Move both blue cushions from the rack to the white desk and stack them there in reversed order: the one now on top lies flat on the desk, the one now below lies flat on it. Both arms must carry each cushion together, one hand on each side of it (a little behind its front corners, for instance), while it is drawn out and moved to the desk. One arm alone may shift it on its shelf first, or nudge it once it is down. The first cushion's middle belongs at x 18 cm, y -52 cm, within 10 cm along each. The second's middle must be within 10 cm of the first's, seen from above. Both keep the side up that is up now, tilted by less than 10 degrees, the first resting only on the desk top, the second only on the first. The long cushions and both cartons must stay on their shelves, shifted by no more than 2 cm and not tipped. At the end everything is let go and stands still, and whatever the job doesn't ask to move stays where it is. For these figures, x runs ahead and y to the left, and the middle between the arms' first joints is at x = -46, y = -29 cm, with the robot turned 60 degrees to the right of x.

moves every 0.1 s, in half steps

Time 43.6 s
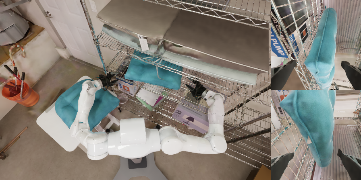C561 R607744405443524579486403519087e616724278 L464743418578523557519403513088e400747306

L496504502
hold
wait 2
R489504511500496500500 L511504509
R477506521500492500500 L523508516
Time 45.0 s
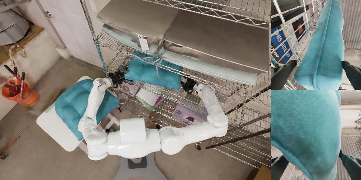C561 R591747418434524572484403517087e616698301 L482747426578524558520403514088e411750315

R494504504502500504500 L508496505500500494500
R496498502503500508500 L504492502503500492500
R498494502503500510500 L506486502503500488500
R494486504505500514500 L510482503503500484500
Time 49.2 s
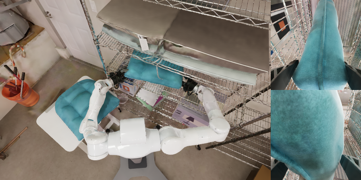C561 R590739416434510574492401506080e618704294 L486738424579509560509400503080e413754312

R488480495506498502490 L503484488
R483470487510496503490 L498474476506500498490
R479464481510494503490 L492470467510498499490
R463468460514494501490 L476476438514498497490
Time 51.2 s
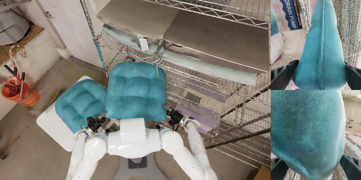C561 R549750350421500561489402485079e594730234 L445753337567494574506401486080e415730217

R422504437498484504490 L449502395498488502490
R413504446498482504490e501478490 L442500400498486502490
R405504456498478504490e514484505 L436502402498484500490
R390508467498476504490 L424508411498482500490
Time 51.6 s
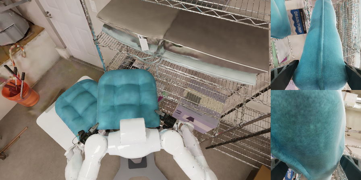C561 R536752342415500553491401485079e594727232 L434754318559495581509401488079e427716207

R379510478500476504490 L415510420498482500490e547482485
R372506490502476504490 L412510430502482500490e537506492
R368504496502474504490 L412512438504480500490
R376500498502476504490 L417510449502482500490
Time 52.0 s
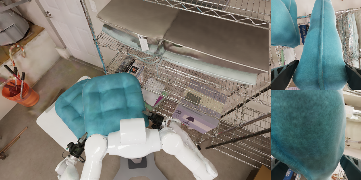C561 R509756342408500539494401485079e599738246 L412757301545496589511401490079e434714205

R384498497502476504490 L425506453502484500490
R390496497500478502490 L433504458500484500490e506512500
R392496499498478502490 L436504460500484498490e508514501
R388500501496478504490 L434504462498484500490
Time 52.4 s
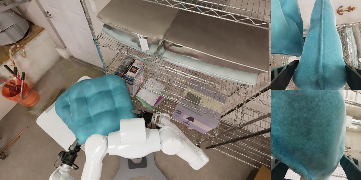C561 R488757345404501527495401484079e596753263 L397759292532497595511401493079e434715205

R382504502494476504490 L430502463496484500490
R377504510492478501490 L425502477494484498490
R377506518490480501490 L420504491494486498490
R385502537490484501490e415550603 L420502525492490497490
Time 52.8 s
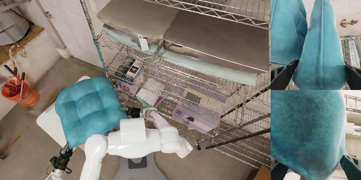C561 R465761351401504515494401490079e580768281 L381761288521502598510400500079e430716206

R394500553490488499490e417532607 L421500551492494495490
R410494564492492499490 L429496572494500496490
R419494569490494499490 L435498582494500496490
R438482562490496499490 L449486581494502496490e426482529
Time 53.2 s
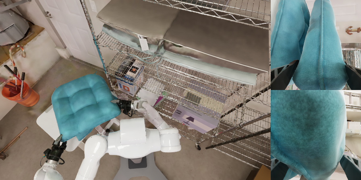C561 R450763365401509512491401496079e566772299 L368761300519507598506400506079e421721210

R448470555492498499490 L457474573494502498490e428460527
R462486536 L472498554494504498490
R473506520 L484524537
R482518503502496502490 L493538518502502498490
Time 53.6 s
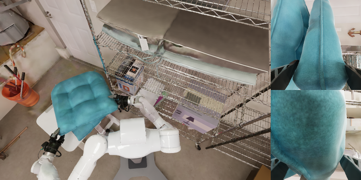C561 R444764376401511512489401500079e559771308 L361762311520509598503400508079e409718216

R487512491e505496510 L499536508
R489504487e509496509 L500526504e479494513
R489496487502496504490 L500514504e477484511
R489494485 L502510500
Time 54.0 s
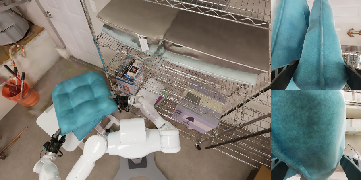C561 R444766376401511512489401498079e560770309 L361766312520506598503400506078e406719218

R489494485 L502508500
R489492485 L502506500
R489492485 L502506500
R489492485 L502506502
R489492485 L502506502
R489492485 L502506500
R489492487 L504506500
R491492487 L504506500
R491492487 L504506502
R489492487 L504506502
R489492487 L504506500
R491492487 L504506500
R491494487 L502506500500502500514
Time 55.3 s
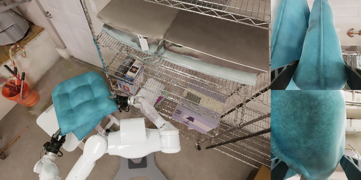C561 R443766376401511512489401498079e560770309 L361766311520506598503400506079e406719218

R491494487 L500508500500502500510
R491494487 L498510500498502500508
R493494490 L496514496
R493496492 L492512494e488486505
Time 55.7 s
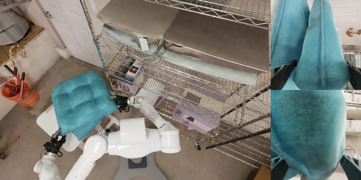C561 R443766375401510511489401497079e560770309 L360767311521505598502400505087e405719219

R493496492 L491510491e486484507
R496498496500498502514 L481508479494496502500
R498500498500500502509e510494507 L474508468494494504500
R502506502500500500506e511494509 L469508458494492504500
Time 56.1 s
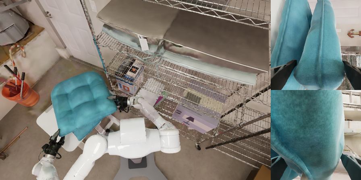C561 R442765374401508510491400498086e560770309 L358767308520507598503400506088e404717219

R506516506 L467504454496492504500
R511510509 L469504450496492504500
R520508507 L471504450496492502500
R542504509 L475502448496494502500
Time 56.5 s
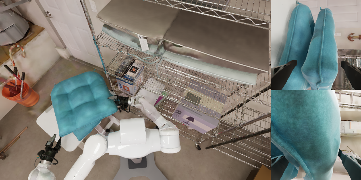C561 R444767374401509510490401497087e562769310 L353767299515508599503400508088e405716218

R559502510 L477502446494494504500
R576508505 L479500445494492504500
R584508499 L481494445496492504500
R582498497e575474485 L485490449496492502500
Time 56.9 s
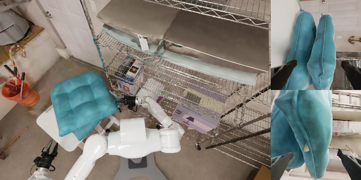C561 R461766375401509510491400497087e574767307 L349766288510511599504401511088e407714217

R576488495e575468487 L485488453494492502500e519494485
R552490495 L488490465494494504500e521500485
R534492496 L489490477496492504500
R516502495 L495496490
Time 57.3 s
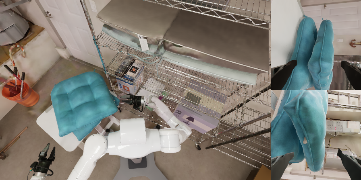C561 R470763374401509510490401496087e584762305 L348764282505514599504401513088e410713214

R506506500 L498500496
R502508500
R502508500
R502508500
R502508500
R502508500
R502510500
R502508500
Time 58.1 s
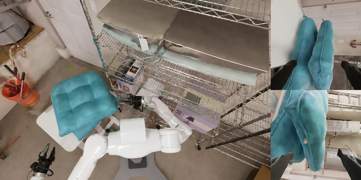C561 R471763374401509510490401497087e584762305 L348764281505514599504401514088e411713214

R502504502
R502504502
R502504502
R502504502
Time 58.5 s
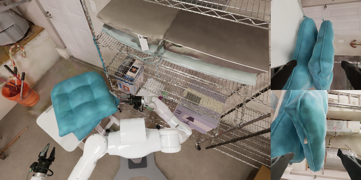C561 R471763374401509510490401497087e584762305 L347764281504514599504401514088e411713214

R502504502
R500504502
R500504502
hold
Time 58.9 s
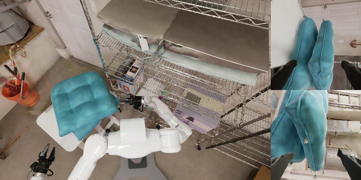C561 R471763374401509510490401497087e584762305 L347764281504514599504401514088e411713214

hold
hold
hold
hold
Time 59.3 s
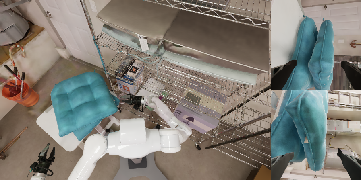C561 R471763374401510510490401497087e584762305 L347764281504514599504401514088e411713214

done
